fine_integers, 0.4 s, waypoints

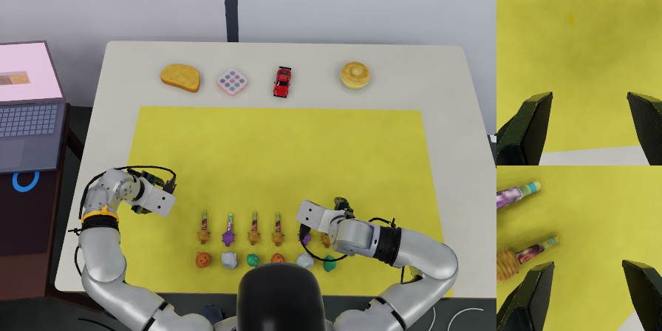R 287 -165 87, 58 -8 -81, 76 -31 58, 53. L 330 249 89, 19 -25 -95, -84 45 -29, 54. Camera -10 42 972, 43 -1 -90, -2 -100 0
28681,-16471,8655,21533,15253,6260,5310,32977,24936,8900,-15472,26454,-4934,5426

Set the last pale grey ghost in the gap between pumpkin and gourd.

30991,-21598,8761,21510,13370,5343,5376,32974,24958,8912,-15461,26456,-4924,5524
